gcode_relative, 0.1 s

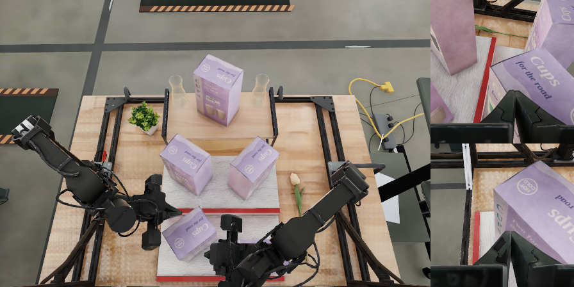R -270 32 262, 6 76 -65, 100 -5 2, 0. L -166 119 265, 0 -82 -57, -99 -8 12, 0. Camera -303 11 1023, 42 1 -91, 0 -100 -1

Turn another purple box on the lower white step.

T1 G91 G1 X1.0 Y1.2 Z-0.2 A-0.1 B0.0 C0.3 S0.0
T2 G91 G1 X0.1 Y2.4 Z-1.2 A-0.2 B0.0 C0.2 S0.0
